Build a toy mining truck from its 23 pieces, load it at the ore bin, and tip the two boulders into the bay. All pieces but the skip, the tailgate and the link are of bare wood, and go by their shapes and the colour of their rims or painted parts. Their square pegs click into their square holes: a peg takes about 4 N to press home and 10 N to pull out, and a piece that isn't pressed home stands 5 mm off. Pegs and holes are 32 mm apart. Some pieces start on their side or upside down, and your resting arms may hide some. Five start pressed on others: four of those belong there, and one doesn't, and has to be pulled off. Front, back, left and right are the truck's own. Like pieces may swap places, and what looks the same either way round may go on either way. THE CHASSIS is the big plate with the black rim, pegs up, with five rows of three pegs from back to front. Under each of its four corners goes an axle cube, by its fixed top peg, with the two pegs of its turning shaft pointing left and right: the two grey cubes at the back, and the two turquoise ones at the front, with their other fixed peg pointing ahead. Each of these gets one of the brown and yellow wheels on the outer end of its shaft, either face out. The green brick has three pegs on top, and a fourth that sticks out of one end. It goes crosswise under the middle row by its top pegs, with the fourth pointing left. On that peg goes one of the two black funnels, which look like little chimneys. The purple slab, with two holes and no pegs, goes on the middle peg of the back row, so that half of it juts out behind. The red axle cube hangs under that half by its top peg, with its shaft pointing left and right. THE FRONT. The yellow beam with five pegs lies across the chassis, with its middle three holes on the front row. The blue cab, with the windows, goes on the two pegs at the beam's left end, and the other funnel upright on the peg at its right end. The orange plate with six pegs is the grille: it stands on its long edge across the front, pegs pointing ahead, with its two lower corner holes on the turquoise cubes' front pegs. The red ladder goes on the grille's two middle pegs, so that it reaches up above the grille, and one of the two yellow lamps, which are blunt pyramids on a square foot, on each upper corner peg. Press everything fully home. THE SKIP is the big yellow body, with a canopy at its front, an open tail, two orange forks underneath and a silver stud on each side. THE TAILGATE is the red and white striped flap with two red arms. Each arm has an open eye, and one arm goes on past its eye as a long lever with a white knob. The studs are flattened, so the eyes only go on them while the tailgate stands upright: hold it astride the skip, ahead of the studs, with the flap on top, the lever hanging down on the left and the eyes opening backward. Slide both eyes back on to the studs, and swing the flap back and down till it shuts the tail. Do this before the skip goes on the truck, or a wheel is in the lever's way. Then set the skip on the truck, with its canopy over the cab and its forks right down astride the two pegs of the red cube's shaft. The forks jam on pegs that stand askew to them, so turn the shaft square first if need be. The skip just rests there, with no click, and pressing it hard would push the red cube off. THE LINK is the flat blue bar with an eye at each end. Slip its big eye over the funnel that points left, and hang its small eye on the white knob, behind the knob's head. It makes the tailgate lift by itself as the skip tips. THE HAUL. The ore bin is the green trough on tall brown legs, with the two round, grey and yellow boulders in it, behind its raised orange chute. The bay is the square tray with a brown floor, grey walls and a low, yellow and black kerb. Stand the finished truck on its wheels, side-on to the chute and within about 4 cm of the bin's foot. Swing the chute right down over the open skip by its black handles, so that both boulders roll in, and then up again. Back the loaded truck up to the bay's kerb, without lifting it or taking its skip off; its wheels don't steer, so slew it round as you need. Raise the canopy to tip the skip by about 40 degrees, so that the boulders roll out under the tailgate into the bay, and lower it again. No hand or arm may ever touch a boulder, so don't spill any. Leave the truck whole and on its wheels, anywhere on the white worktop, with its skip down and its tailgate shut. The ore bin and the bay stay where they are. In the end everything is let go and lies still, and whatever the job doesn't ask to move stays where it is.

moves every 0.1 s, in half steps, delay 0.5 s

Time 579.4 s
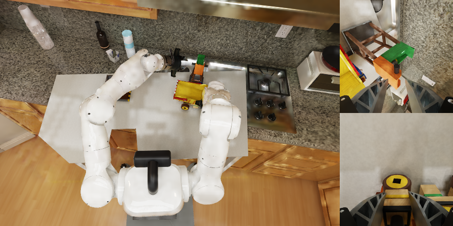C561 R559751398507596528402501521032e539630317 L526701442569552551512423563025e433657339

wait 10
L513514509500502500500
L524524519
L525530521502502501500
L510512516
L507508512501500498495
L511508514500500500495
L514514512
L510506512
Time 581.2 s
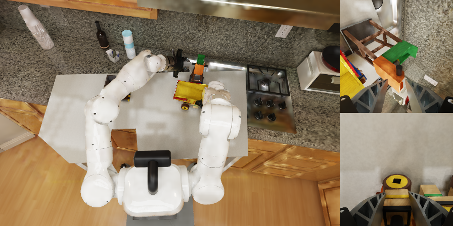C561 R559751398507596528402501521032e539630317 L530704444570552549513423562025e437660341

L506504510
L509506509
L505506507
L504504506
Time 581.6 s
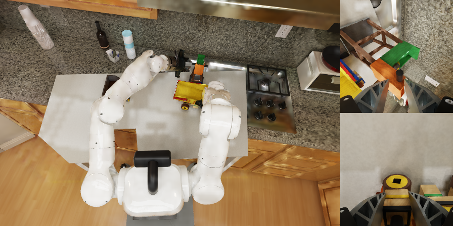C561 R559751398507596528402501521032e539630317 L533707446570552549514423562022e441664343

L505504507
L504504504501500498495
L501500503501498498495
L497498501500498500495
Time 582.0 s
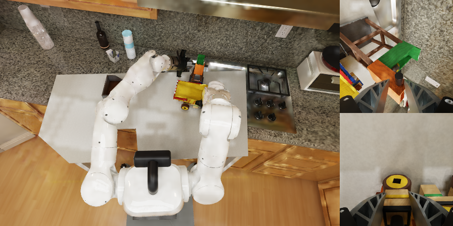C561 R559751398507596528402501521032e539630317 L535708448570552549514423562022e444666344

L498500499499500502495
L498500499500500500495
L497500501500500500495
L498502499499500502495
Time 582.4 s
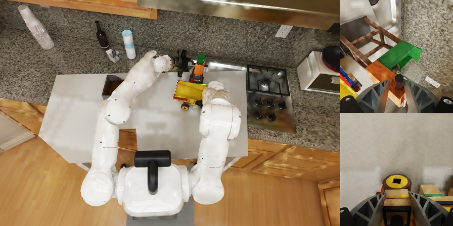C561 R559751398507596528402501521032e539630317 L536709448570551549513422562019e446668344

L498502499499500502495
L499502502500500500495
L497502501500500500495
L497502501500500500509
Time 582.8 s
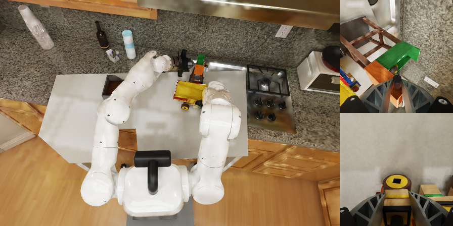C561 R559751398507596528402501521032e539630317 L536708449570551550513422562013e446668344

hold
hold
hold
L498500495
